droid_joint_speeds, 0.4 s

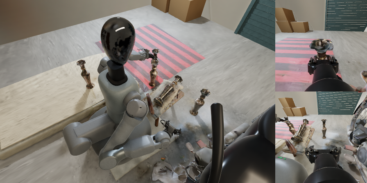R joints -112 78 72 136 16 -35 -43, 292 -319 406, 76 26 -59, 29 -96 -5, 97. L joints 2 -46 48 -32 -85 4 4, 784 554 317, 85 13 -50, 16 -99 0, 52. Camera -247 -588 1479, 35 53 -78, 84 -55 0

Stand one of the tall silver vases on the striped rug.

[0.00, 0.00, 0.00, 0.00, 0.00, 0.00, 0.00, 0.00, 0.04, -0.10, -0.01, 0.17, -0.01, -0.05, 0.03, 0.89]
